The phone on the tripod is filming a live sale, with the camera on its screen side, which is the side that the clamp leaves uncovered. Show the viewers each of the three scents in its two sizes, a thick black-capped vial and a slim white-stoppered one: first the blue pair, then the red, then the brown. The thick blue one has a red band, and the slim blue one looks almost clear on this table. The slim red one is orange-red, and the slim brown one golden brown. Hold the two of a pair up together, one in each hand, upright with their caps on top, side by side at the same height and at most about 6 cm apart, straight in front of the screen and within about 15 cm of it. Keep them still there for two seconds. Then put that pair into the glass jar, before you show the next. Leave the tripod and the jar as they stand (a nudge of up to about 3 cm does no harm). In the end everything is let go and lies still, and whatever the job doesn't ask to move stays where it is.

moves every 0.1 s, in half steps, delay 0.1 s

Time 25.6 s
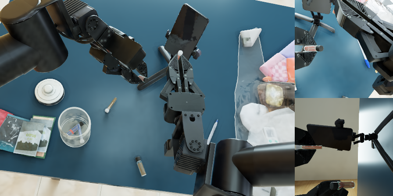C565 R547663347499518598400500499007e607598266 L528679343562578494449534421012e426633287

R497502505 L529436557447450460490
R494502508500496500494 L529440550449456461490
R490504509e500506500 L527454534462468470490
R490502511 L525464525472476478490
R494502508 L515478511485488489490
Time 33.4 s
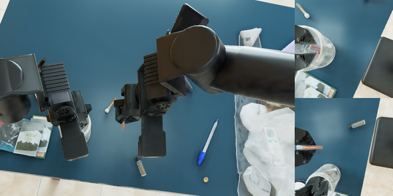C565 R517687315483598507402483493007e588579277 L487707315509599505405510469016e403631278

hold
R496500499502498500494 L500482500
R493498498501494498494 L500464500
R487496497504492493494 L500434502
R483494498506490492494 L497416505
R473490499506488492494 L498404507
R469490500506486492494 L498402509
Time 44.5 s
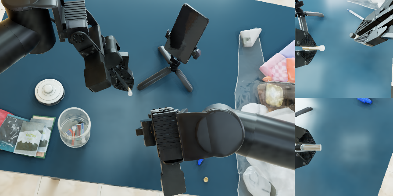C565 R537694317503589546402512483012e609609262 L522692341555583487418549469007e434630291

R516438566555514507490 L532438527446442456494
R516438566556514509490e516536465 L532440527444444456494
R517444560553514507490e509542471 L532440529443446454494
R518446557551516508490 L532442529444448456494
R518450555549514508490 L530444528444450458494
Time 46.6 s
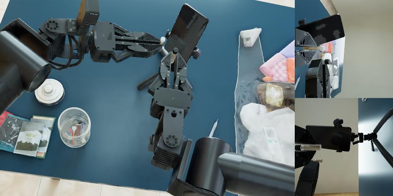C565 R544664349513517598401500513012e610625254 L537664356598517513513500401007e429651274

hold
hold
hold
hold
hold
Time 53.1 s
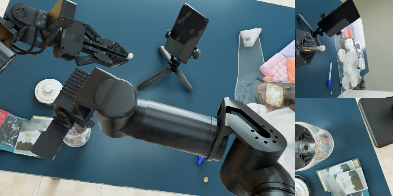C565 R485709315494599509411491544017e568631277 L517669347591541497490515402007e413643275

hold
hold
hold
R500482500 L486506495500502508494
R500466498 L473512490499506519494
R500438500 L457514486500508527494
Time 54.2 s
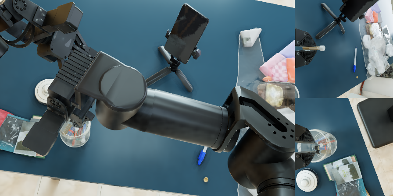C565 R486689313494600507411491544017e572625278 L503676340571569490477510403007e406635278

R614478486504500499513 L453522446515510544494
R623492482502500501513 L456520441519510545494
R631502480500502500510 L461520434519510543494
R630508478e607474434 L465518433520512540494e489486499
R622510478e595472433 L469518435519510536494e494492500
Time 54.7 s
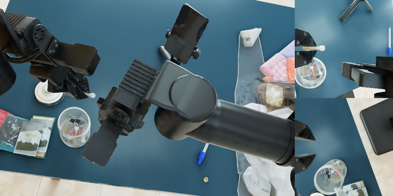C565 R513685308493599508411490544028e597618270 L491683327538592498465513407007e400628278

R617510481 L476520436518510531494
R589508484501502496500 L480518451514508521494
R565508488 L485516465508506515494
R531506492 L490508484504502509494
R514504497 L498502492
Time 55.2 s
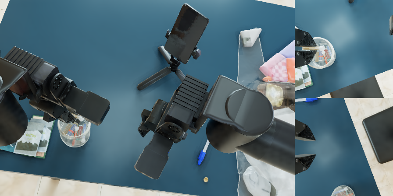C565 R535687304495599509411491545029e612613257 L485687316518598508457515411007e399626278

hold
hold
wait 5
L502518500
L502534501
L504554499
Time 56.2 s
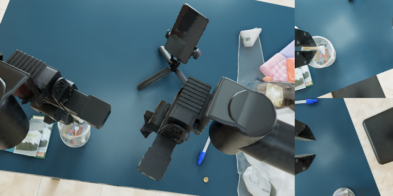C565 R536687304495599509411491545029e613613256 L486689315517598509456516412007e400626279

L504562501
L506564499
L504562499
L503552497
L503546497
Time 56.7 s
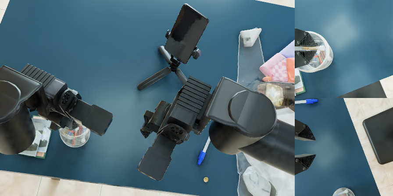C565 R536687304495599509411491545029e613613256 L487702316517598509456516412007e402631277

L504530499
L501520498
L500510500500500498514
L498508499500500498505
L496504499
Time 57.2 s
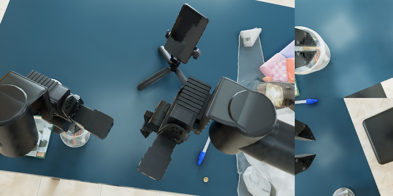C565 R536687304495599509411491545029e613613256 L488707316518598509456516412011e403634276

L496504501
hold
hold
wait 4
L496470499
L493440496
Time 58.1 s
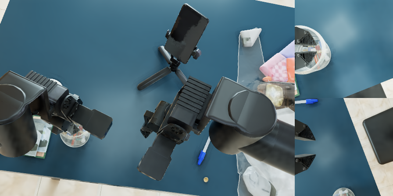C565 R536687304495599509411491545029e613613256 L487707316518598508456515411012e402633276

L489398499
L487374499
L484392485
L480424468
L475460451502502500517
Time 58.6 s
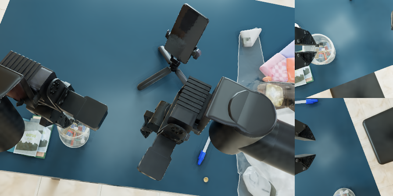C565 R536687304495599509411491545029e613613256 L484685312518598508457515411012e398625277

L475476451502500500517
L479490456500500502514
L484500463499502502505
L493500479
L496500493
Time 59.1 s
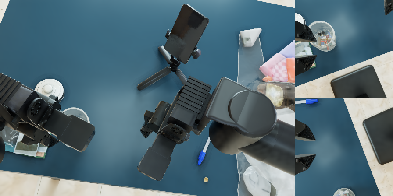C565 R536687304495599509411491545029e613613256 L479681302517598508456515411028e393622274

hold
hold
hold
hold
hold
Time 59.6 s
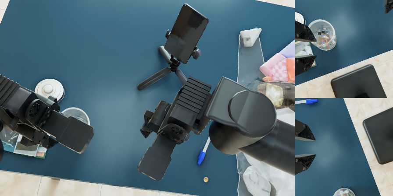C565 R536687304495599509411491545029e613613256 L479681302517598508456515411028e392622274

hold
hold
hold
hold
hold
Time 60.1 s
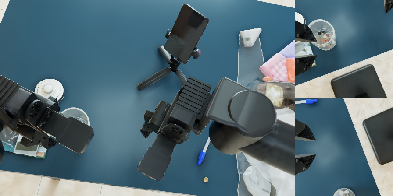C565 R536687304495599509411491545029e613613256 L479681301517598508456515412028e392622274

hold
hold
hold
hold
hold
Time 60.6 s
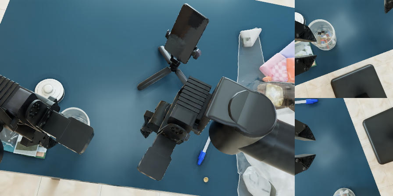C565 R536687304495599509411491545029e613613256 L479681301517598508456515412028e392622274

done
